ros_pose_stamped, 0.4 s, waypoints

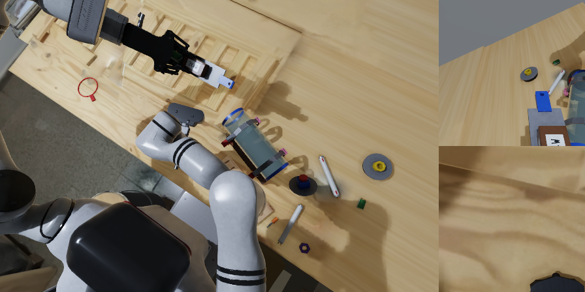R 242 99 26, 1 -1 -100, 27 -96 1, 63. L 405 159 318, 27 -79 -55, -90 0 -45, 30. Camera 228 -95 763, 11 19 -97, 54 -84 -10
right_pose: {position: {x: 0.2421, y: 0.0987, z: 0.0257}, orientation: {x: 0.991, y: 0.135, z: 0.002, w: 0.003}}
right_gripper: {position: 0.0630}
left_pose: {position: {x: 0.4048, y: 0.1592, z: 0.3177}, orientation: {x: 0.547, y: -0.689, z: 0.449, w: 0.158}}
left_gripper: {position: 0.0297}

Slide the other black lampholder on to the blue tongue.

right_pose: {position: {x: 0.2430, y: 0.0996, z: 0.0161}, orientation: {x: 0.991, y: 0.134, z: 0.003, w: 0.003}}
right_gripper: {position: 0.0601}
left_pose: {position: {x: 0.4047, y: 0.1592, z: 0.3175}, orientation: {x: 0.547, y: -0.689, z: 0.449, w: 0.157}}
left_gripper: {position: 0.0000}
